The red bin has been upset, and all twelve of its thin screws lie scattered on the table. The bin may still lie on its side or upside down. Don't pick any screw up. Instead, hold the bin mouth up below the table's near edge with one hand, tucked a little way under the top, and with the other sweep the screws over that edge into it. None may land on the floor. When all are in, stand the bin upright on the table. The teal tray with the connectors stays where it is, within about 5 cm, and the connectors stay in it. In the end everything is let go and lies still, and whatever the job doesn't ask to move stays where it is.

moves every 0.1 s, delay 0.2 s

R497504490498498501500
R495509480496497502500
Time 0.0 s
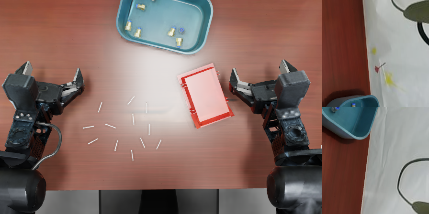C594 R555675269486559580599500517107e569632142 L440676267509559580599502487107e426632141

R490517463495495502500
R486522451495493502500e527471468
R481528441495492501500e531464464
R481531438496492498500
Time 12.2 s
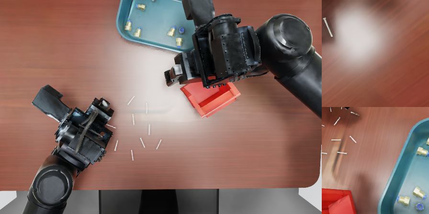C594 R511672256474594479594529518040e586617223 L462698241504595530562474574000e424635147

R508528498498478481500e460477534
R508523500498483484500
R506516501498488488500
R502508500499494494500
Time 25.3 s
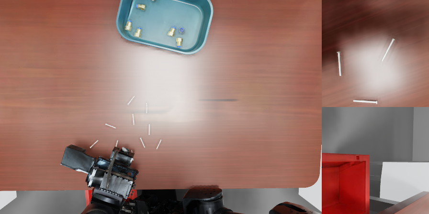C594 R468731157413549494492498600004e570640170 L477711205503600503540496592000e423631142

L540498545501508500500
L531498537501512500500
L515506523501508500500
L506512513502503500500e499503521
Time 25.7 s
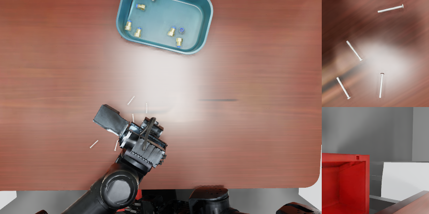C594 R471731157413549494492498600004e573639170 L495711224503600503557496582000e433640161

L501509503e496501512
L499502503
L493500494
L487499485
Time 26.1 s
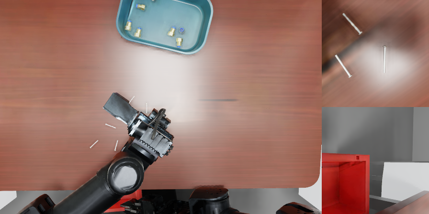C594 R471731157413549494492498600004e573639170 L497714227504600504560494580000e432641166

L480500474
L478500469
L476500466e472489479
L477500466e473487479
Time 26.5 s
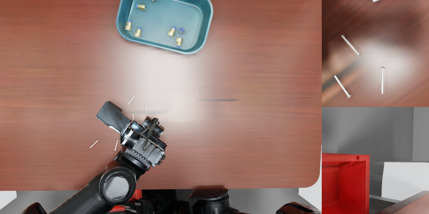C594 R471731157413549494492498600004e573639170 L490714219504600505559494580000e426639161

L478500466
L479500465499499500500
L478500464499497501500
L478500464499496501500
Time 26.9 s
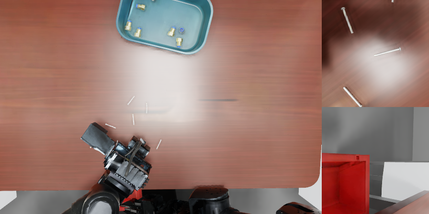C594 R471731157413549494492498600004e573639170 L483714207504600505559494580000e417634153

L479500463499496500500
L478500463499496500500e487478471
L479500462499496501500e489477471
L479500461499496501500
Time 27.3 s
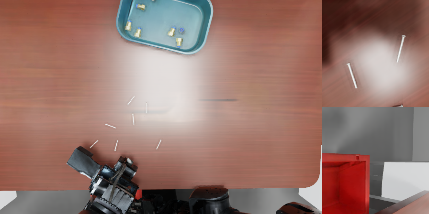C594 R471731157413549494492498600004e573639170 L474714192504600505554493584000e410626142

L481500463499496501500
L482500465499496501500
L486500470499497501500
L487500474499498501500
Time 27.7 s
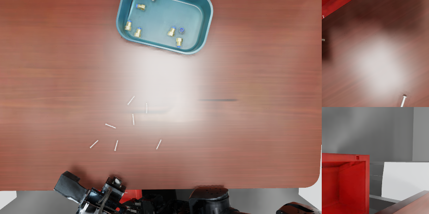C594 R471731157413549494492498600004e573639170 L467714179503600506549493587000e406618134

L492500486
L496500495
hold
hold
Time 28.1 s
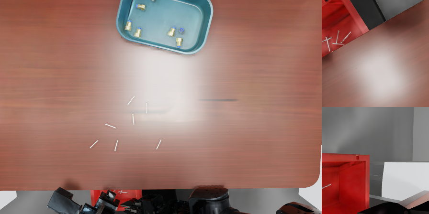C594 R471731157413549494492498600004e573639170 L464714172503600505548495588000e404614131

hold
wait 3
L501493503
L503486505
L515489516500504499500
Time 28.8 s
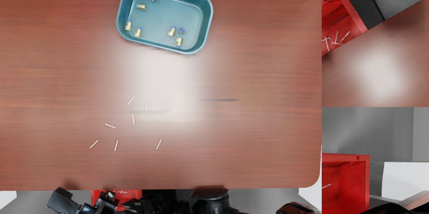C594 R471731157413549494492498600004e573639170 L463713173502600505547495588000e404615131

L525496525500507499500
L538499542501512499500
L547500549501516499500
L550499556502528499500
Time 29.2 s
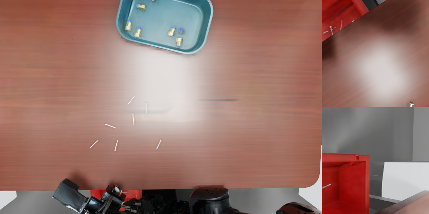C594 R471731157413549494492498600004e573639170 L470710179503600503554496584000e406619135

L550499556502540499500e522538560
L548498559503527499500e534533552
L548498558503509499500
L542499546502494499500
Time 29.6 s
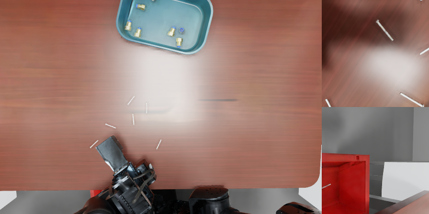C594 R471731157413549494492498600004e573639170 L491710200504600501585496552000e419634153

L533500536501486500500
L519507519500490500500
L509513509500497500500
L501510503e500502509
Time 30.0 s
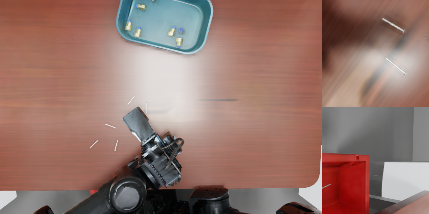C594 R471731157413549494492498600004e573639170 L504711213505600503580495560000e432641162

L502502503e498501507
L493500495501504500500
L484500486500507500500
L475501478500509500500
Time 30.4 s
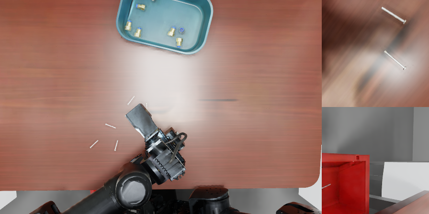C594 R471731157413549494492498600004e573639170 L504714214505600503579494560000e432641163

L473500474500510500500
L471501470500507500500
L472500470500503500500
L471500469499499500500
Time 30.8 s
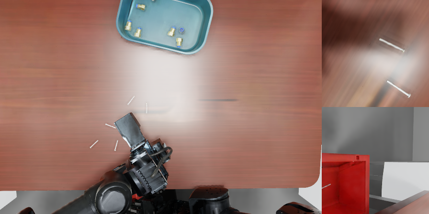C594 R471731157413549494492498600004e573639170 L493714205505600503586494551000e420637159

L473500469499496500500
L472500468499494500500
L474500466499493500500
L474500465499493500500
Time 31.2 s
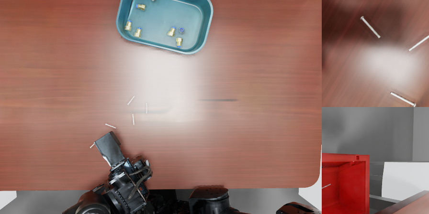C594 R471731157413549494492498600004e573639170 L482714194505600503583494555000e409630151

L475500464499493500500
L477501466499493501500
L479500467499492501500e491478476
L483500471499493500500e494480478
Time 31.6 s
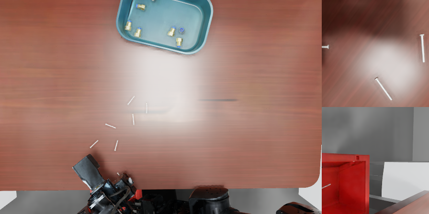C594 R471731157413549494492498600003e573639170 L472714181505600504577494564000e402622142

L485500474499494500500
L492500485499497500500
L497500493
hold
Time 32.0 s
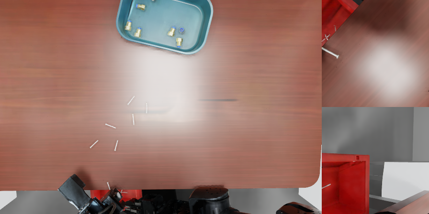C594 R471731157413549494492498600003e573639170 L466714172504600503571495570000e400616136

hold
hold
hold
hold
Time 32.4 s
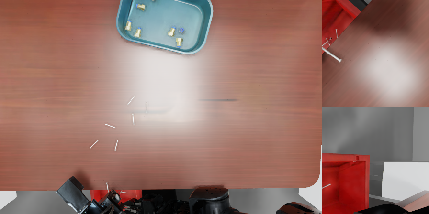C594 R471731157413549494492498600003e573639170 L466714172504600503571495570000e399615136

L502493504
L502486507
L508490523
L514497536
R491500500 L522499557
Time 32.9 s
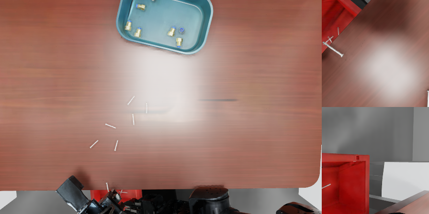C594 R471731157413549494492498600003e573639170 L467710174504600502572496570000e401617138

R482500500 L525500566
R476500500 L527499574503498500500e537537529
R477500499 L527499573503498500500e540534532
R486500499 L527499571
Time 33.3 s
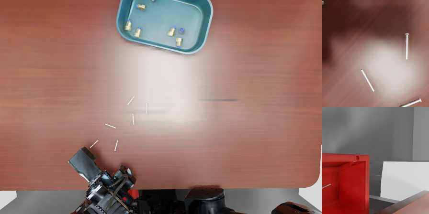C594 R467731157413549494492498600003e571640170 L475710193504600502572496570000e408627145

R494500499 L526499572
L526498573
L526498572
L522498561
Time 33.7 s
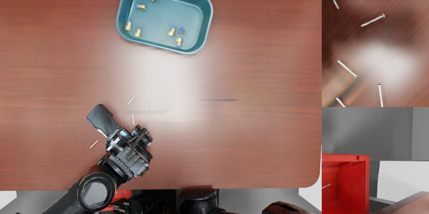C594 R463731157413549494492498600003e566641169 L487711223504600502571495571000e424638162

L518498550
L511506529
L505512515e501499522
L501510504e496499514
